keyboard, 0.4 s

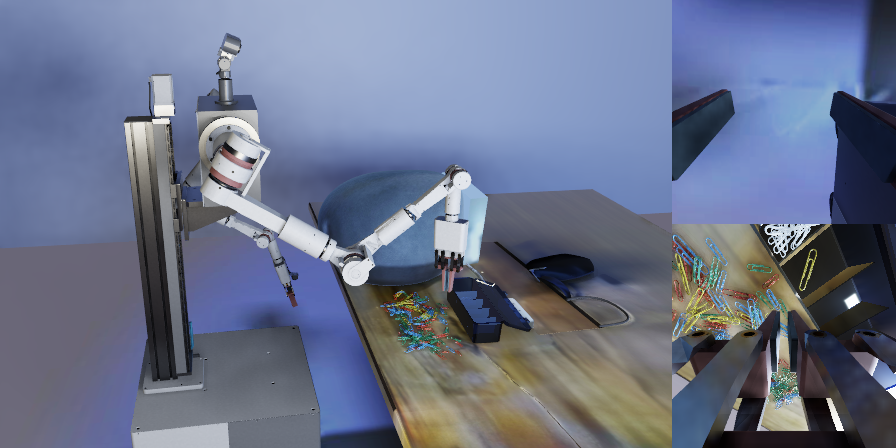R 308 784 1654, -1 100 -5, 87 -2 -49, 7. L -169 1209 2398, 30 95 6, 18 0 -98, 78. Base. Camera 873, 0 34 94, 100 0 0

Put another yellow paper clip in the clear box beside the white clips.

R> a16 f7 s9 k1 q5 x1
